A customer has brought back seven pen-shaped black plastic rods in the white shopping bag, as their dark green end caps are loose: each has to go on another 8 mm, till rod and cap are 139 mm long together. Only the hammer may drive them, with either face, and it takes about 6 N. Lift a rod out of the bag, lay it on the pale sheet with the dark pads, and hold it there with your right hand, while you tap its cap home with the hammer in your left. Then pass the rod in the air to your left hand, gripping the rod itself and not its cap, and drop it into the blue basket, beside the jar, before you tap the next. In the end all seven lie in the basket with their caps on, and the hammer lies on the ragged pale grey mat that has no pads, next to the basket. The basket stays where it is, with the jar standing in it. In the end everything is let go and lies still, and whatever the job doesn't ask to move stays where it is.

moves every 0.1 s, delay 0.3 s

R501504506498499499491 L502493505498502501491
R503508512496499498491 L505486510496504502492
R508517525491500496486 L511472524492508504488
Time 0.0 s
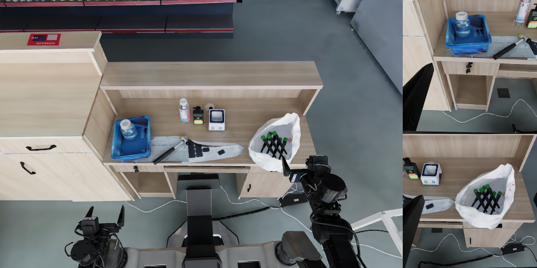C557 R583682343497526597600499503106 L415716310497516599600498504106

R509524536488498494491 L515463535489512507492
R510531543485497495488 L514464549487512508489
R512536544484498496491 L518470557487514507493
R513539544485497496488 L519483563488513506490
R512541543486497496492 L520490565489513506493
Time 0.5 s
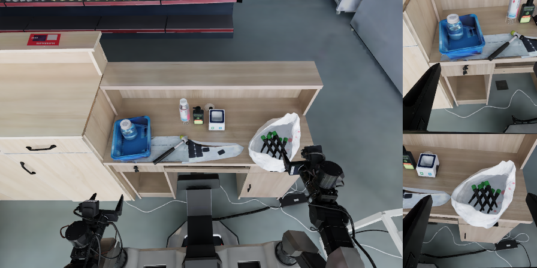C557 R583686353494535594599493508089 L418704320506526596600503493090

R513543541486497497489 L521503566489513505491
R513544539487497498492 L521510566490512504494
R514545538487497498490 L521521564491512504492
R514546537487497498493 L522526563491512504494
R513547535488497499490 L522535559491512504492
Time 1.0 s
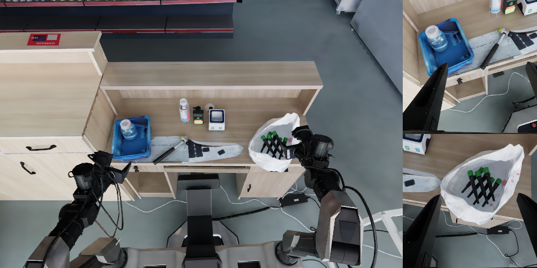C557 R587702373492553584598488517071 L426697350522544587595509471075

R513549533488497500493 L523540556492511503495
R513550532488497500490 L522547550493511503493
R514550531489497500493 L523550547494511503495
R514551529489497500490 L523555541493510502493
R514552528489497501493 L523558538493510502495
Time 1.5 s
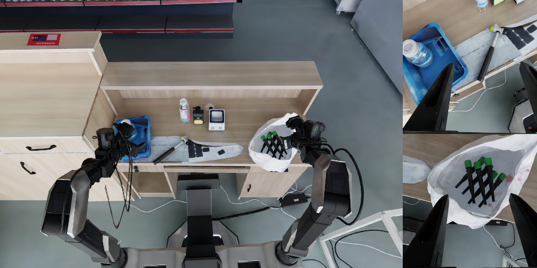C557 R591718389489565575596488525057 L434708377533556576589509455064

R514553527490496501491 L522562532494510502493
R514554525490497501494 L522564528494510501495
R514555523490497501491 L522567522494510501493
R513555523491497502493 L521569519495510501495
R513554521491497502493 L520568512495509501500
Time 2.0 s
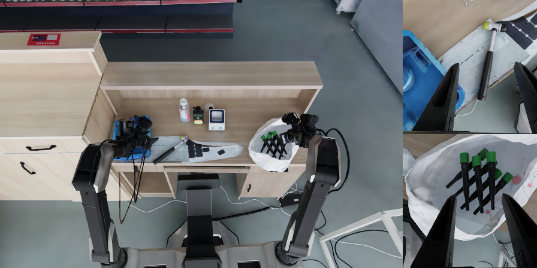C557 R596738404484575564594491533043 L443733398542564565580507441053

R513554519491497502500 L519567508495509501500
R510542513493498501500 L515550505496507501500
R508532508495499501500 L511535503497505500500
R505519502496500501500 L507515501499503500500
R504507501 L504505500
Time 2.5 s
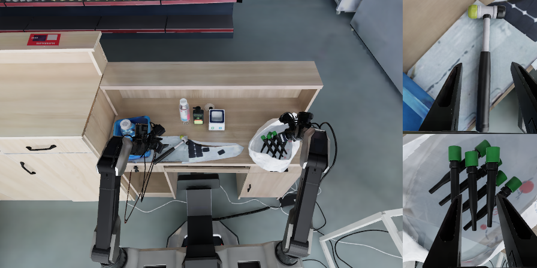C557 R601759416479582553592497540031 L451764407550569552571502430047

R503502499 L503501499
R503500499 L503501498
R503500499 L503502498
R503500498 L503502498
R502500499 L502501498
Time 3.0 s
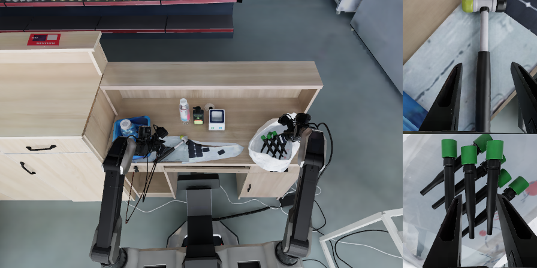C557 R602768418478585549591500541031 L453772408551571549569500428047

L501501499
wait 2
R499506500
R498511500
R494523502498499499500
R491535502496499499500
R490540502496499499500
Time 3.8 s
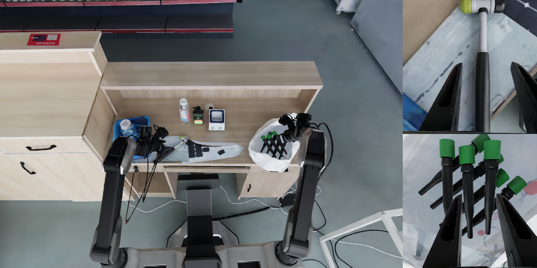C557 R603768419478584549591500541031 L454772408551571549568501427047

R490539503497498499500
R493531503
R495525503
R497517502
R498512502
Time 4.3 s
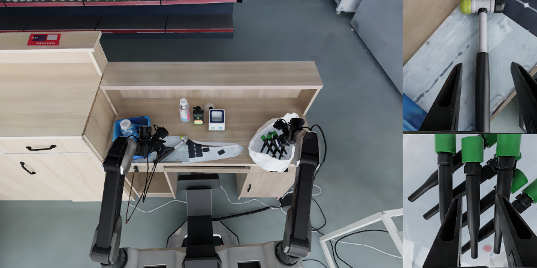C557 R600782419479586546591500542031 L454772408551571549568501427047

R498506502500500500470
R498503502500500500470
R499501502500500500484
R499500501500500500487
R498500501500500500487
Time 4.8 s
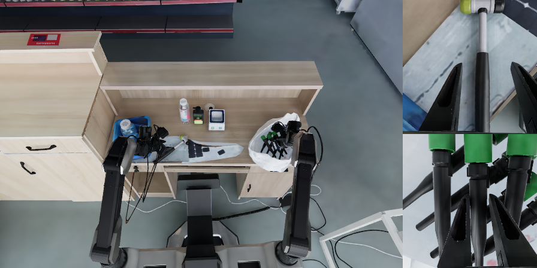C557 R599788420479587545591500543017 L454772408551571549568501427047

R498500500500500500487
R499500500
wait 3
R500496500 L500505500500500502500
R500493500 L501510500500500505500
R498483499 L501523500500500510500
R497474499 L503532499499500514500
R490463501 L503535498498500513500
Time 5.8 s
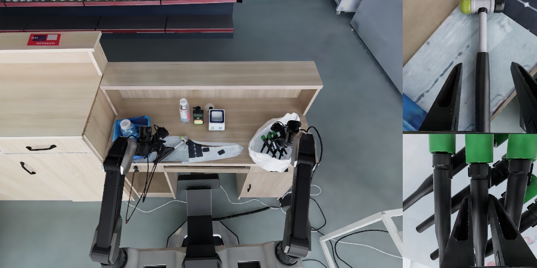C557 R599788420479587545590500543014 L454773408550571549568502427047

R484458501501498499490 L503532499498501510500
R470459501501493500490 L500524501499500505500
R462460502502489500490 L499519502
R453470501502486500490 L498513502
R448479501502484500490 L498509503
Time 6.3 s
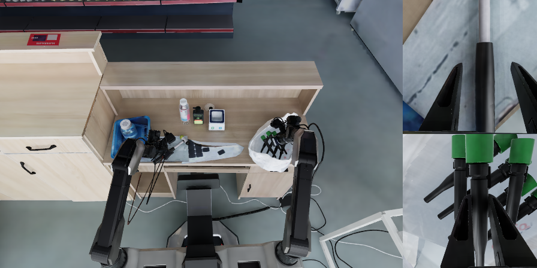C557 R594776419478588543590501544014 L455786408536580547566514426047

R443490499501483500490 L498504503501499501460
R441496498501483501490 L498501502501499501460
R440500496500483501490 L498500502501500501468
R441501496500483500490 L499501500500500500478
R442506496500484500490 L499501500500500500478
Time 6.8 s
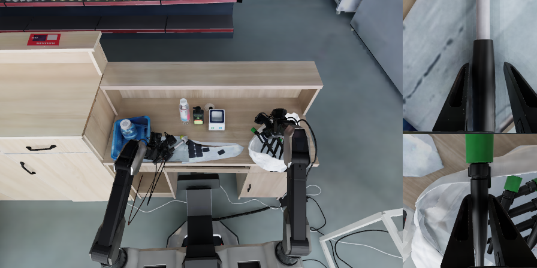C557 R575766418471587539579499561014 L455791408535581547566514426033

R443510496500485500490 L499501500500500500478
R449522496499487500490 L499496500
R453532496499490501490 L500492500
R459542495498492500490 L511486500499495501490
R462546494498493500490 L522480500498491502490
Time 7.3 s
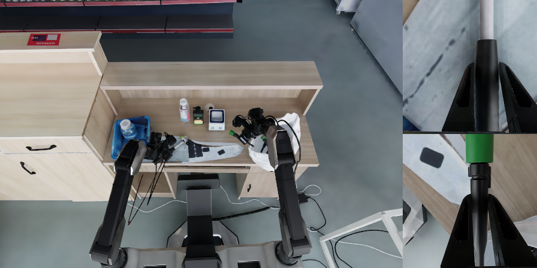C557 R545767416460587530558498581014 L454791408535581548566515426023

R470544495499495500490 L545479499497485503490
R479542496499496500490 L561479501497482503490
R490533497 L566482501498484502490
R497526499 L562488500499486501490
R501517499 L544498498500491500490
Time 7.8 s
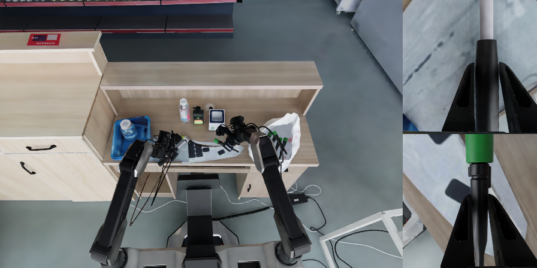C557 R526783413456587524548499588014 L463788406521586546577514438023

R501509501 L531504497502495499490
R501504502 L517504498502497499490
R501502501 L511501499
R501501500 L506497501
R501501500 L504497502
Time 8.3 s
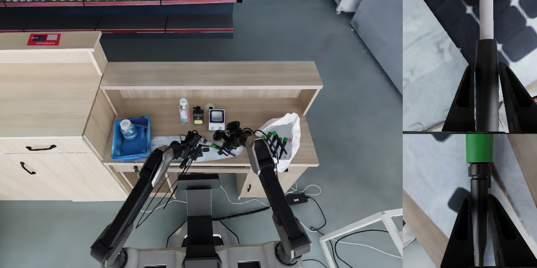C557 R524792413456587523546500589014 L485788404512588546585515450023

L502496502
L502496502
L501496502
L501496502
L502496502
L501496502
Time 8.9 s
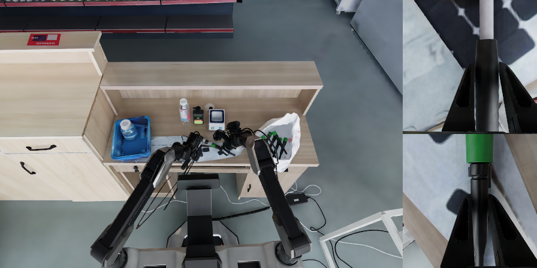C557 R524792413456587524546499589014 L487789404512588546585515450023

L501496502
L501497502
L501497502
L501497502
L501497502
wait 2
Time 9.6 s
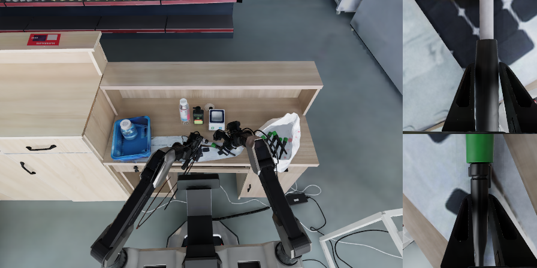C557 R524792413456587524547499588014 L487789404512588547586515451023

hold
hold
L487498504
L475495508
L513498488
L556504466
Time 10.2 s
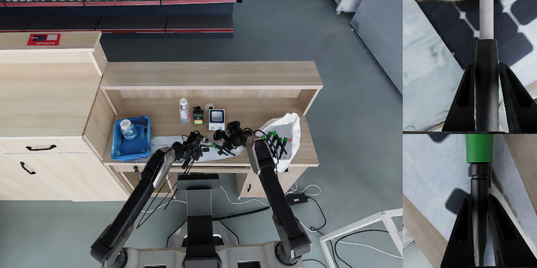C557 R524792413456587524547499588014 L487788404512587547586514451023

L526504484499504500490
L465501517498506500490
R499500502 L478504509
L534505479501495502490
L529502483499505498490
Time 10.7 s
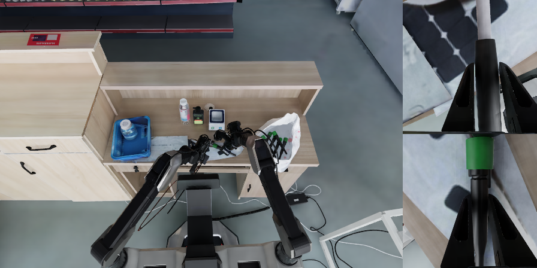C557 R525792413457587523547500588014 L494786400514587547586514450023

L472500514498508499490
L474503511
L532505480501495502490
L529503482499505498490
L472500514499508498490
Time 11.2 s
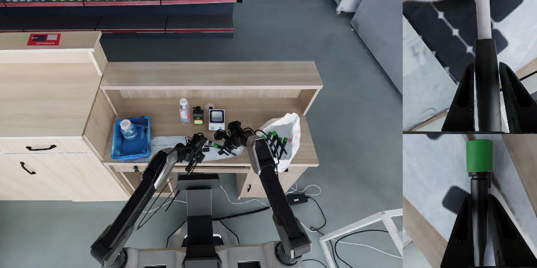C557 R526792414457587524547499588014 L487787403511588547587515452023

R498500500 L436501533
L457499523501495502490
hold
L512502493499505500490
L503502498
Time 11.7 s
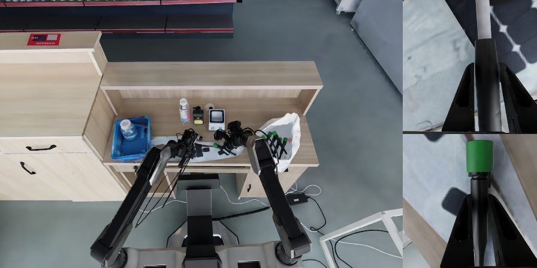C557 R525792414457587524547499588014 L479786407510587548588514456023

L498502500
L497503500
L498503500
hold
hold
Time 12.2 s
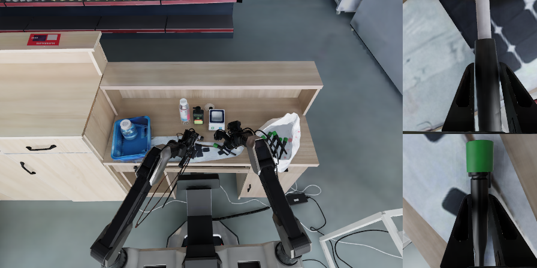C557 R525792414457587524547499588014 L482786406512587547587514452023

hold
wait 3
L495496500
L490492500500501500490
R500495500 L477488502502508499490
R500491500 L468487504503514498490
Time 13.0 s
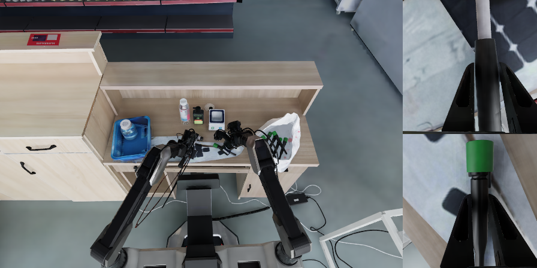C557 R525792414457587524547499588014 L481786406512588547587514452023

R499481500500501501490 L456493503503518497490
R499472502500502501490 L452500503503522496490
R495468504500507506490 L455509501503519497490
R490466507501511511490 L460515501502514498490
R489471505499514513490 L475518500501507499490
